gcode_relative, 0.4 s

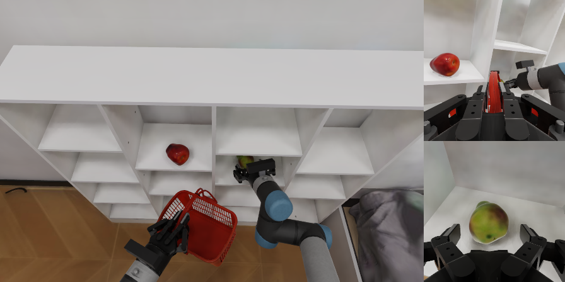R 644 -136 47, 79 20 -58, 25 -97 1, 84. L 385 85 203, 87 -48 -12, -45 -87 20, 14. Camera 155 -7 971, 54 1 -84, 2 -100 0

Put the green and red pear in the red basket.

T1 G91 G1 X16.6 Y4.2 Z-12.3 A0.0 B0.0 C0.0 S84.5
T2 G91 G1 X0.0 Y0.0 Z0.0 A0.0 B0.0 C0.0 S0.0
